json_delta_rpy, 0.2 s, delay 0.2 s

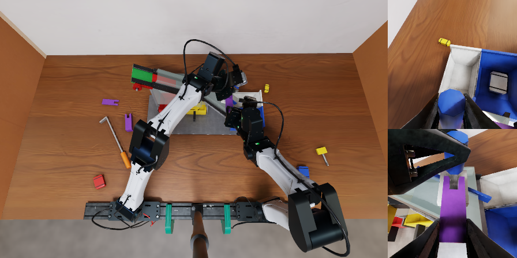R 388 -132 143, 82 25 -52, -1 -89 -46, 28. L 469 -147 172, 25 -74 -63, -97 -22 -13, 25. Camera 49 9 891, 32 1 -95, 0 -100 -1

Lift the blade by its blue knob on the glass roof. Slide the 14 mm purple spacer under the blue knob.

{"right": {"position": {"x": 5.8, "y": 0.6, "z": -0.8}, "grip": 0.00}, "left": {"grip": 0.00}}
